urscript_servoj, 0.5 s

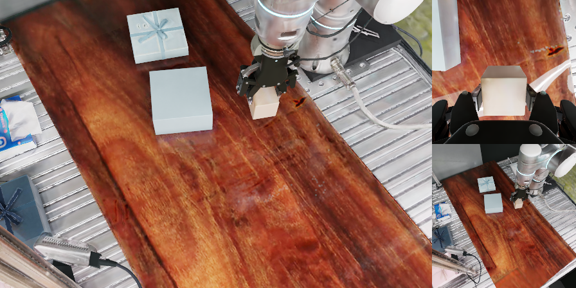R joints -51 30 82 137 38 36 112, 258 117 138, 0 0 -100, -96 28 0, 57. Camera 630 549 998, -23 -39 -89, -89 46 2
servoj([-0.8960, 0.5245, 1.4261, 2.3892, 0.6632, 0.6234, 1.9470])
rq_move(103)

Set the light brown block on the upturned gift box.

servoj([-0.8814, 0.4406, 1.3538, 2.3789, 0.5522, 0.6469, 1.9280])
rq_move(149)
